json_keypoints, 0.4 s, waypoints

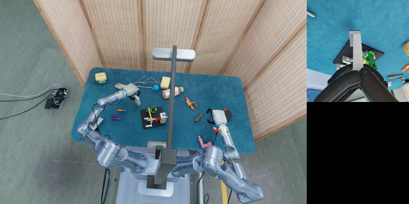R 355 -320 196, 21 70 -68, 92 9 37, 40, tips -33 97 115, -52 127 136, -52 87 95, -55 85 65, -70 83 53. L 490 197 143, -25 -44 -86, 76 -64 11, 17, tips 19 101 111, 44 112 136, 38 76 82, 48 74 63, 62 70 51. Camera -155 32 1297, 47 2 -88, 8 -100 2
{"right": {"points": [330.2, -404.0, 278.2, 327.7, -322.7, 185.1, 382.8, -317.6, 207.2], "thumb": [-33.0, 96.7, 115.1], "index": [-52.1, 126.7, 135.5], "middle": [-52.5, 86.9, 95.0], "ring": [-55.1, 84.7, 64.8], "little": [-70.4, 82.8, 53.1]}, "left": {"points": [519.8, 249.5, 246.7, 503.8, 184.6, 145.3, 475.6, 208.7, 141.3], "thumb": [19.3, 101.4, 111.2], "index": [43.6, 112.3, 135.7], "middle": [38.2, 76.0, 82.4], "ring": [48.3, 74.5, 63.3], "little": [62.4, 70.0, 51.2]}}

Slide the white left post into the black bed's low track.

{"right": {"points": [330.3, -404.1, 278.3, 325.9, -322.9, 184.4, 385.0, -317.4, 208.2], "thumb": [-32.7, 97.0, 114.5], "index": [-52.0, 125.9, 135.4]}, "left": {"points": [437.8, 227.7, 234.7, 397.1, 178.2, 132.8, 387.0, 195.3, 130.5], "thumb": [19.4, 101.3, 111.4], "little": [62.3, 70.0, 51.1]}}
